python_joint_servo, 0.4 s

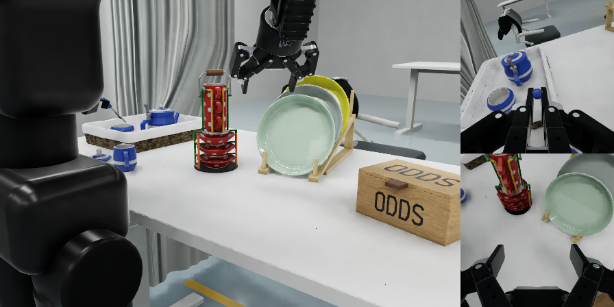R joints 72 -55 -14 107 79 -13 3, 355 -156 204, 41 50 -76, 77 -63 0, 86. L joints 25 37 -55 -95 -19 -26 -38, 310 318 140, 97 -4 -22, -9 -96 -26, 11. Camera -315 -654 304, 73 64 -26, 66 -75 0
right.servo_j([1.251, -0.956, -0.238, 1.874, 1.386, -0.233, 0.050])
right.gripper.move(0.086)
left.servo_j([0.433, 0.644, -0.960, -1.665, -0.339, -0.447, -0.660])
left.gripper.move(0.011)

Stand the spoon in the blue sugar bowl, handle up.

right.gripper.move(0.087)
left.servo_j([0.229, 0.589, -1.178, -1.687, -0.631, 0.080, -0.617])
left.gripper.move(0.000)
